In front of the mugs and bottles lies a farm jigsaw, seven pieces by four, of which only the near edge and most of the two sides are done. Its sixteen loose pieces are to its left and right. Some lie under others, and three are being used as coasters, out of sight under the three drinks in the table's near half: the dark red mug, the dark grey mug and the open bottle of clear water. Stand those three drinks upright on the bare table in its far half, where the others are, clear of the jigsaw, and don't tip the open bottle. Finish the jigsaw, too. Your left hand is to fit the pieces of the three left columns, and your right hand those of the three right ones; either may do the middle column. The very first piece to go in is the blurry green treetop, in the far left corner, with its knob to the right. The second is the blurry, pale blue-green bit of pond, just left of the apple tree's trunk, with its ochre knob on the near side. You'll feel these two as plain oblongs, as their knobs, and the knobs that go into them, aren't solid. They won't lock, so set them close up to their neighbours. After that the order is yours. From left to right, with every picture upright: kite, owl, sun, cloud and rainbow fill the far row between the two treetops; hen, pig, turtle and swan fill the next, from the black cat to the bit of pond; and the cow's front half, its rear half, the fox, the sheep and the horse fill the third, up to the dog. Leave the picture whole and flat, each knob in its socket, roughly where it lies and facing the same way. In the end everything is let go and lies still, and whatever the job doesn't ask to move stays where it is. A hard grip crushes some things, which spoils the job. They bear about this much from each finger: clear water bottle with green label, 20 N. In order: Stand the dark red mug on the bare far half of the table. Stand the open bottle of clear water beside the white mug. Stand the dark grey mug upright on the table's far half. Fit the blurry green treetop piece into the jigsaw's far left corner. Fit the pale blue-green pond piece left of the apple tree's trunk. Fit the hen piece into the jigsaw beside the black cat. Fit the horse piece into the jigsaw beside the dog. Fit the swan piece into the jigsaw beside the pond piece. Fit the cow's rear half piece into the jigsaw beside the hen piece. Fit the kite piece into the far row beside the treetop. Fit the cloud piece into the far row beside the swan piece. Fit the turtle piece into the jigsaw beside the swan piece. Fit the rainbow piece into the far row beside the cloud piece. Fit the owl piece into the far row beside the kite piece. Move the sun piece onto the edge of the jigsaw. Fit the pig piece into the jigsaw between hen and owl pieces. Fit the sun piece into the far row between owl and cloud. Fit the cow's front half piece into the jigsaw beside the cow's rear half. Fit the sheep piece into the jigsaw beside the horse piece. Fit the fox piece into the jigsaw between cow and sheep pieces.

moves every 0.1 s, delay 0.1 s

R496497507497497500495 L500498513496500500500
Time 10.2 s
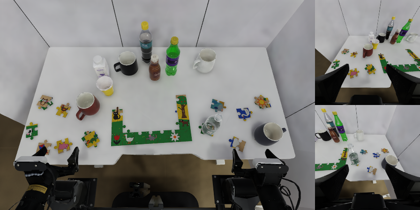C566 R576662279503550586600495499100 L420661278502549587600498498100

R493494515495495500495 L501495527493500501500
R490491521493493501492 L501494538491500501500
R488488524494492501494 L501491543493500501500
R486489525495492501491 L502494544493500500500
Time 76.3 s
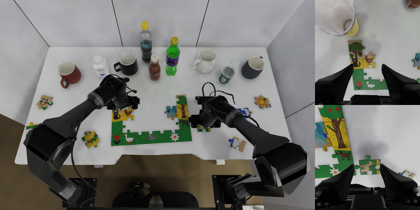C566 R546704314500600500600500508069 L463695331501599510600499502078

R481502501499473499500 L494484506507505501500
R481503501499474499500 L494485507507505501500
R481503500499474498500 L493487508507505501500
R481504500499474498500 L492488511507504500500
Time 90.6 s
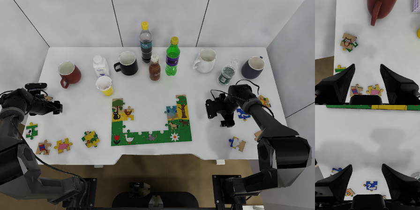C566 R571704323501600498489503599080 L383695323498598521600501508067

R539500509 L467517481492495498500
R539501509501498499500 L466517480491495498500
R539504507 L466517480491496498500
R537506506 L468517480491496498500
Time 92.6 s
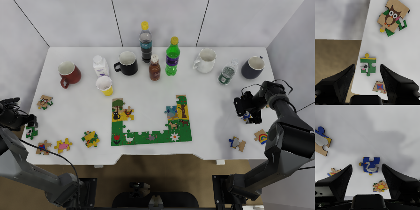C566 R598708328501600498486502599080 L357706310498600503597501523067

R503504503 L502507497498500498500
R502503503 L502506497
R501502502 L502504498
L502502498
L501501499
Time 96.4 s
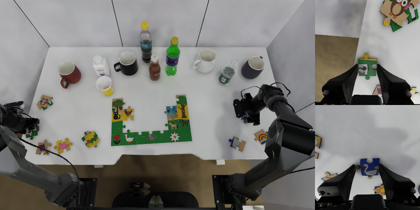C566 R599712328501600499489501599063 L358711308501600499597499523049

R500480506 L499480501
R500487507 L499486502
R500490507 L499488502
R501490507503499499500 L498489502
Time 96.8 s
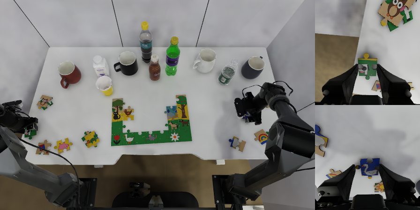C566 R599709328501600499489501599063 L358708308502600499597499523049

R501490507503499499500 L498489502
R501491506 L499491502
R500494504 L500494501
R500497502 L500497501
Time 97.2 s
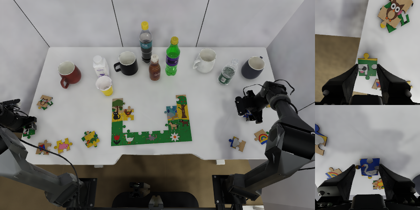C566 R600707329502600501489499599063 L358706308501600500597499524049

hold
hold
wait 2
L514500500
L528500500500501499500
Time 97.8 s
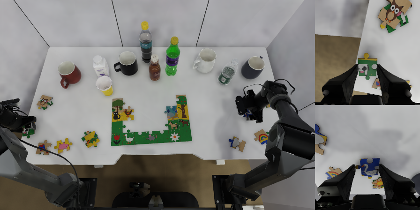C566 R600707329502600502489499599063 L358705308500600500597500524049

L539501501
L543503501500502499500
L543503502
L543502502501502500500
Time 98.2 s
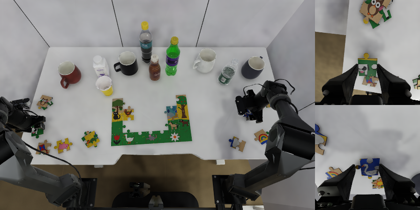C566 R600707329502600502489499599063 L372705308502600499597498522049

L542502502
L542502502
L542502502501501500500
L542503501501502500500
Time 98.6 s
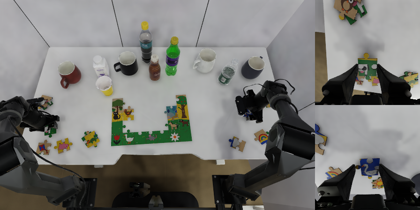C566 R600707329502600502489499599063 L384704309502600499598498521049

L542503501
L542503501
L542502501501501500500
L542502501
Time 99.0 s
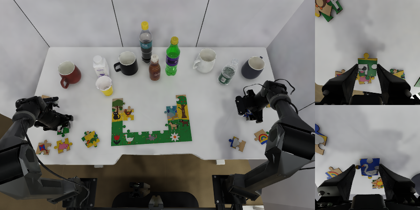C566 R600707329502600502489499599063 L398704310502600499598499519049

L542502501501502500500
L542503501
L542502501500502500500
L542502500
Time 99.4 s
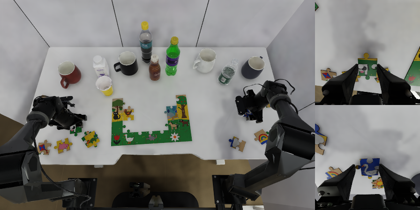C566 R600707329502600502489499599063 L411704311501600499599499516049

L542501500500501500500
L542501500500501500500
L542500500500502500500
L542500502
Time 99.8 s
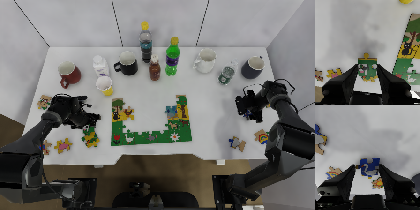C566 R600707329502600502489499599063 L427703311501600500599499514049

L542500501
L541502500499501500500
L541503499
L541503499499502500500
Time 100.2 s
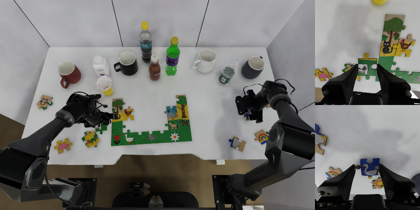C566 R600707329502600502489499599063 L441702313501600502599498512049

L542503499
L542503500498502501500
L542503500
L541503499498502501500
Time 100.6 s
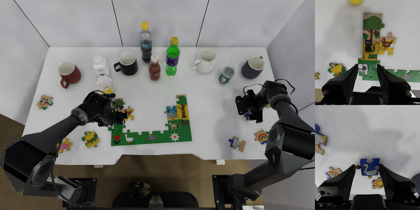C566 R600707329502600502489499599063 L455701314502600502599498510049

L541505499
L539506499499502501500
L527506498
L522509498
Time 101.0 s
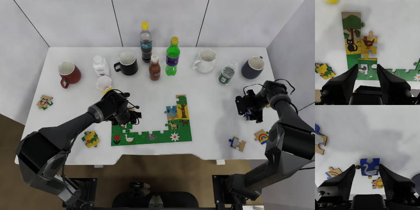C566 R600707329502600502489499599063 L468702314502600502600498509049

L520511499
L520513499498501501500
L517512499
L514512499
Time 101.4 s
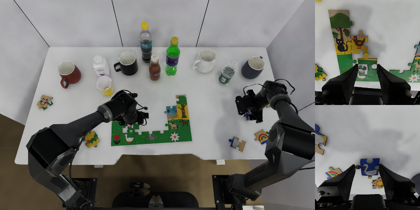C566 R600707329502600502489499599063 L474704315501600501600499508049

L511511498499501500500
L510511498
L509511499
L510512500500501500500
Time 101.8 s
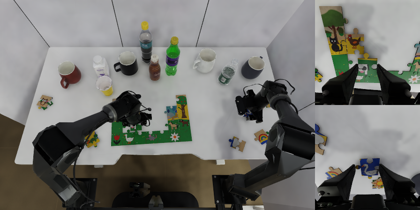C566 R600707329502600502489499599063 L476706314500600500600500507049

L511512500
L509510500
L506508501
L504506501
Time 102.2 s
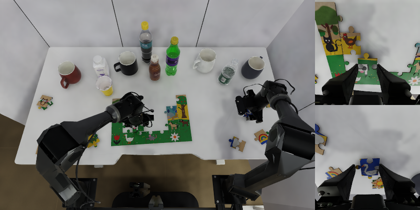C566 R600707329502600502489499599063 L477707314500600500600500507049

L504505501
L504505501
L504505501
L502504500
L501503500
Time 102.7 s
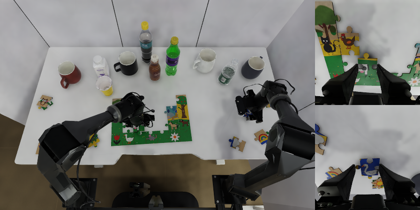C566 R600707329502600502489499599063 L478708314501600500600499507049

hold
hold
hold
hold
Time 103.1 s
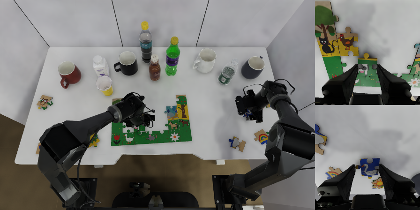C566 R600707329502600502489499599063 L479709314501600501600499507049

hold
L500503500499501500500
L501506501
L501505502
L501502502
hold
L501499502
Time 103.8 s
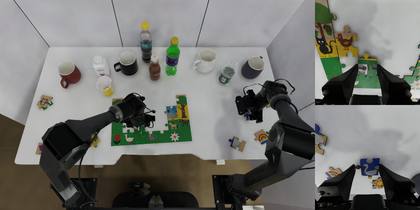C566 R600707329502600502489499599063 L479710314500600500600500506049

L501499502
L501499502
L501499502
hold
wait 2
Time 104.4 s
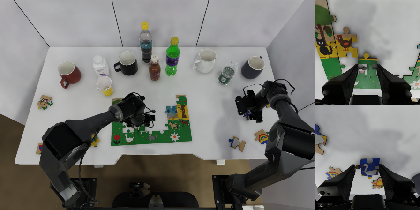C566 R600707329502600502489499599063 L479710315500600500600500506049

hold
hold
L500499499
L501499499
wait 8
L500500499500500500514
L500500499500500500510
L500500499500500500505
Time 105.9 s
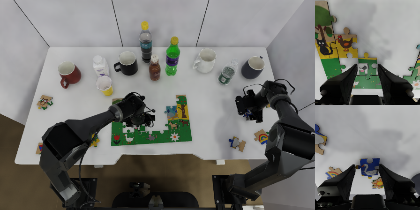C566 R600707329502600502489499599063 L479710315500600500600500506057

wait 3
L500499500
L500498500
L500486500
L500475500
L500477500
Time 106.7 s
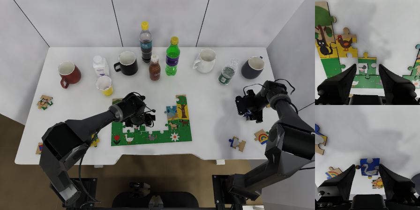C566 R600707329502600502489499599063 L479708315501600500600499506059

L500485500
L499494499
L499496500
L500496500
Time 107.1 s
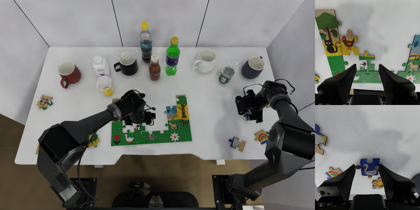C566 R600707329502600502489499599063 L479705315501600501600499506059

L500497500
L500497500
L500498500
hold
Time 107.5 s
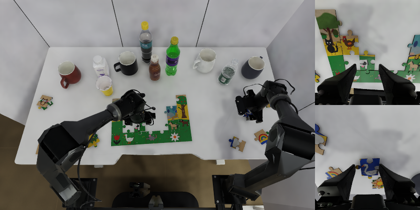C566 R600707329502600502489499599063 L479704315501600500600499506059

hold
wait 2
R487500500500506500500 L486500497500495500500
R474500501500512500500 L473500494500490500500
R465500500499517501500 L462501492500485500508
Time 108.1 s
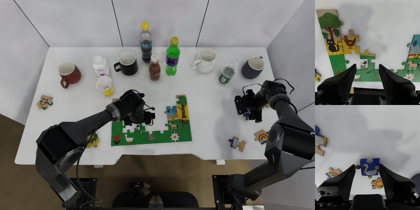C566 R598706330502600502491498600063 L477703314501600500600499507059

R463502499499519501500 L458503492500483500508
R463502498498519500500 L458504493501483500509
R463502497498519500500 L459504493501483500505
R463501497498519500500 L459504493501483500507
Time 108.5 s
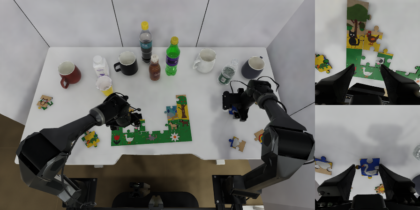C566 R583706331501600502513498599063 L463703310500600500596500527071

R464501496498519500500 L458504493501484500505
R465500496498519499500 L458504492501484500507
R465500496498519499500 L458504492500484500505
R466500496498519499500 L458503492500483500500
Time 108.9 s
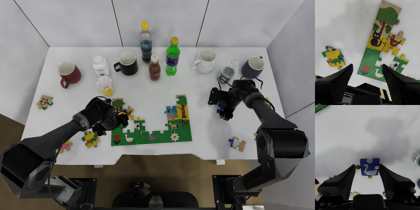C566 R570705331501600501532499595063 L450703307500600501590500543080

R466499498498519499500 L458503492500483500500
R466498500499519499500 L459504491500483500500
R465499501499519499500 L459504491500484500500
R465501500498519499500 L459504491500484500500
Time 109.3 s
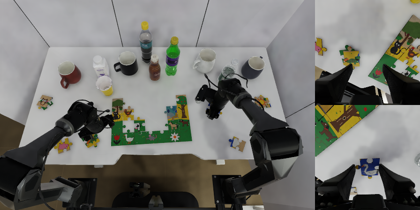C566 R557704331500600501551499586063 L436703304500600500581500559080

R465502500498519499500 L459504490500484500500
R466502500498519499500 L459504490500485500500
R466502500498519499500 L459504490500485500500
R466502500498519499500 L459504490500485500500
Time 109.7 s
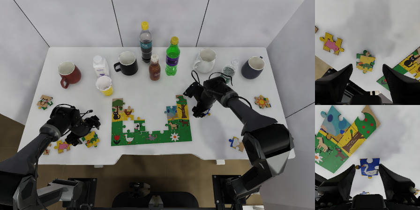C566 R546703332500600500565500576063 L425703301500600500570500572080

R465502500498519499500 L459504490500485500500
R465502501498519499500 L459504490500485500500
R465502501498519499500 L459503490500485500500
R465503500499519499500 L459503489500485500500
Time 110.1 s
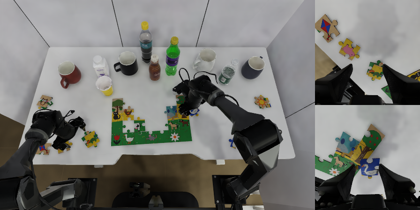C566 R532703332500600500580500559063 L410703297500600500554500584080

R464503500499520499500 L459502489500485500500
R464503500499520499500 L460502488500486500500
R464504500498520500500 L460502489500486500500
R465506500498519499500 L459503490500485500500
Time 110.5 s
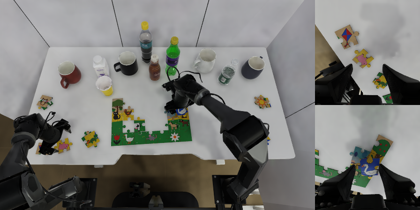C566 R519702333500600500591500541063 L397702294500600501538500592080

R467508500499518499500 L461504492500486500500
R477507499499513499500 L472505494499490500500
R482509499499512499500 L476507495499492500500
R485510500499511499500 L478509496499492500500
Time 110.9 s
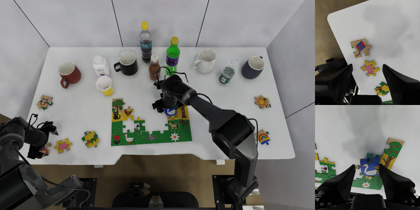C566 R510704333499600501596500528063 L388702291500600500527500596080

R485511500499511499500 L478510496500492500500
R487510500499509499500 L481509497500493500500
R493508500499506499500 L487507499500495500500
R495508500499506499500 L489507499500496500500
